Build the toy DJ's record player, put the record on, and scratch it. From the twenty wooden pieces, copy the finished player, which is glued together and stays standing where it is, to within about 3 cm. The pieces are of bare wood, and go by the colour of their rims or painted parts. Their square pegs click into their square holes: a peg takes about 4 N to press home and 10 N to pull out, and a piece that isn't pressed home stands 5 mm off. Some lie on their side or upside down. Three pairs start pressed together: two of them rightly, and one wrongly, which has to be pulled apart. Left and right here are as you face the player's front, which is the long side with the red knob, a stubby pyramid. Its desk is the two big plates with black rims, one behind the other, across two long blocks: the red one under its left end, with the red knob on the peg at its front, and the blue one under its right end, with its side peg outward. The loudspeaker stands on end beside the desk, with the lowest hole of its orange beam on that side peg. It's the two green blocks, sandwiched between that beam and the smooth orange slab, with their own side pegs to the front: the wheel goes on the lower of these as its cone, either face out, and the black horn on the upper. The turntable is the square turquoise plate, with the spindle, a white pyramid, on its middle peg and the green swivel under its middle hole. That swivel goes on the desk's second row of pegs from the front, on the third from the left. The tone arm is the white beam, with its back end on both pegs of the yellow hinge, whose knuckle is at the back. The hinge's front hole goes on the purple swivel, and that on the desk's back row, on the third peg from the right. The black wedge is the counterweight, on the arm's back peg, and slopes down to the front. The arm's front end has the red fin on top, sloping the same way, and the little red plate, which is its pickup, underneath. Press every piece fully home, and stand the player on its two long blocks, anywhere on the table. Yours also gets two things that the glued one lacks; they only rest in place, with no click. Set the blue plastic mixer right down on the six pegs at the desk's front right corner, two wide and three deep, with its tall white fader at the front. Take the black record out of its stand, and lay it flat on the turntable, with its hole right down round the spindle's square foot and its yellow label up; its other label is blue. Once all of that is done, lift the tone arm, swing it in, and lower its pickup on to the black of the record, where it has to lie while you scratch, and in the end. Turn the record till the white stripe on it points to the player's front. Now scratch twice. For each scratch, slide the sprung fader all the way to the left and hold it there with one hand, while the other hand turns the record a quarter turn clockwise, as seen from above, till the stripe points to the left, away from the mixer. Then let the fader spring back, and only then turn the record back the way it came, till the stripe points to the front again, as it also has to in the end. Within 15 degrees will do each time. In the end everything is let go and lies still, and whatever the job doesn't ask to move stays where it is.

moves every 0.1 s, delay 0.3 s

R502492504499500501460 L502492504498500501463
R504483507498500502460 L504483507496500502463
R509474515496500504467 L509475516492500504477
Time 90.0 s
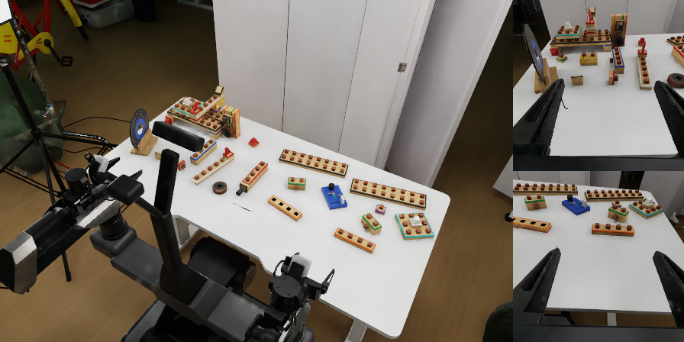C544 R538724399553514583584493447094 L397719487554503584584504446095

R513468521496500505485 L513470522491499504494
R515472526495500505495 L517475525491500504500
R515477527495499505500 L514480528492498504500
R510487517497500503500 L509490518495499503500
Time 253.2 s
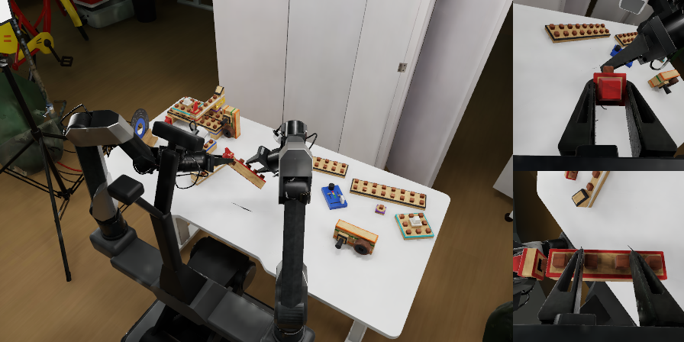C544 R496724490432564536568573500045 L479710485587527541548457424031

L500504502
L500503501
L500503501
L499503502
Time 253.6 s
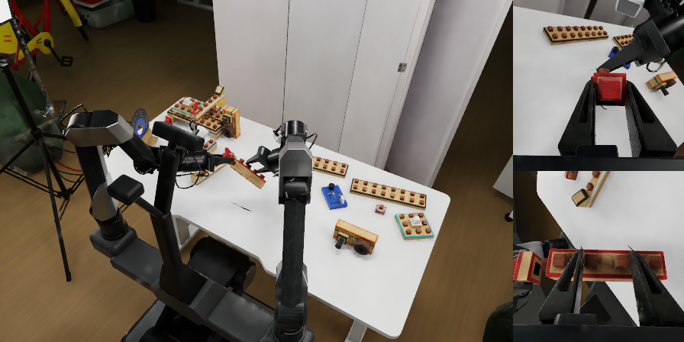C544 R496724490432564536568573500045 L479709484588525540548457424031

L499503502
L499502501
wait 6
L499503502501500500490
L499505504502501499490
L499504503
L500504502
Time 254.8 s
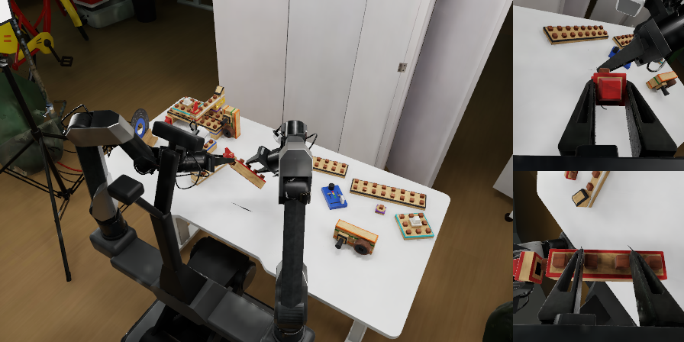C544 R496724490432564536568573500045 L479710485588525541548456424031

L501501501
R500499500 L501502501
R499498500 L501503501
R498497500501500501490 L501504500
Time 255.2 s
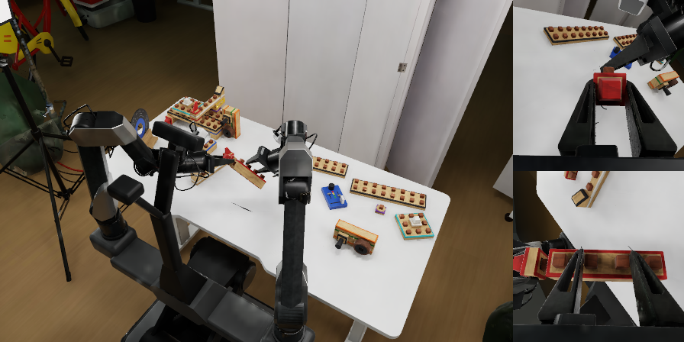C544 R497724490432564536568573500045 L479711485588524540547457423031

R498497500 L501505500500500502490
R498497499 L500503500
R498496500 L500502500
R498495500
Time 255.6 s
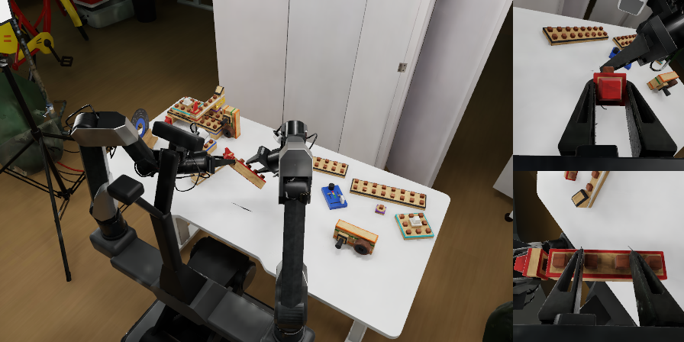C544 R497724490432564536568573499045 L480712485588524540547457423031

R498496500
R498496500
R498496500
R498496500
R498497500
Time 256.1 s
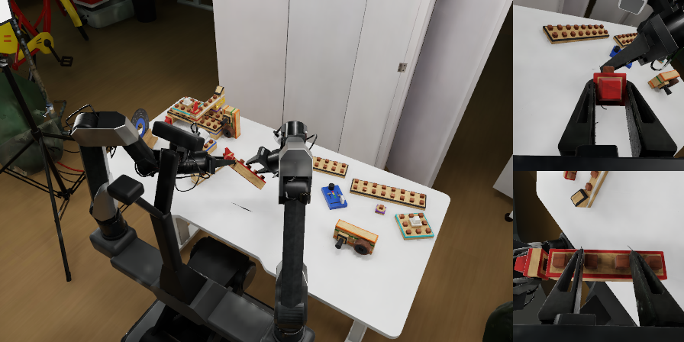C544 R497725489432564536568573499045 L480712485588525540547457423031

R499497500
R499498500 L500502500
R499498500 L500502500
R499498500
R499498500
R499498500
hold
R499499499 L500500501
R500500499 L500498502
L500498502
L501498503
L501498503
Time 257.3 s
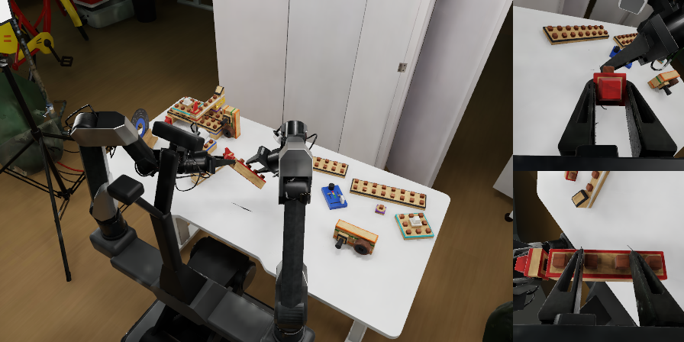C544 R497724490432563537568573499045 L480712485588525540547457423031

L501498503
L502498504
L502497504
R499500499 L500501503
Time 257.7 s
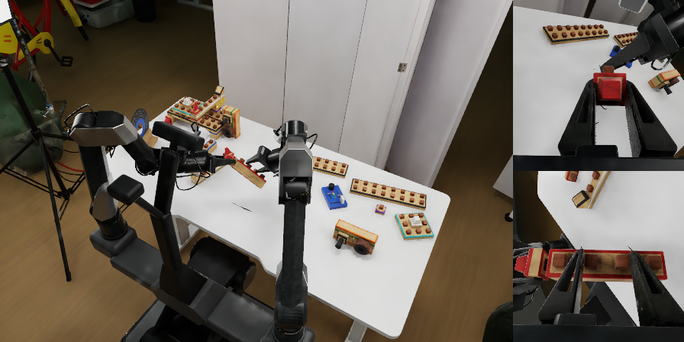C544 R497724490432563537568573500045 L480712485588526539547458422031

R498499500 L499503502500499501490
L500501502
L500501502
L500501502
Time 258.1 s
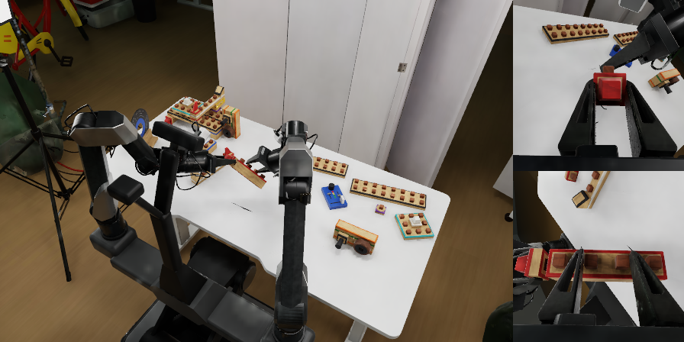C544 R497724490432563537568573500045 L480712485588526539547458422031

L500501502
L500501502
L500501502
L500502502
L500502502
R499501499 L500500502
R499502499 L499499502
L500498503
R499502499 L501498504
L501498504
L501498504
